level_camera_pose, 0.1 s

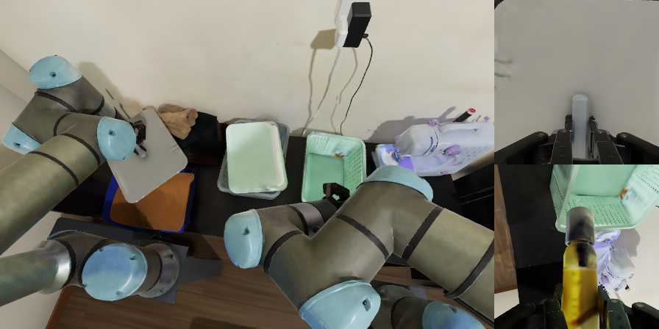R 202 508 110, 75 60 26, -6 -33 94, 38. L -400 586 340, 1 100 0, -78 1 -62, 18. Camera 835, -7 91 42, 100 8 0
R550627278575560526494467594038 L400647335501600500422501438018

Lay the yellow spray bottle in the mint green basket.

R551631279573564523503463593000 L400647335501600500422501438000
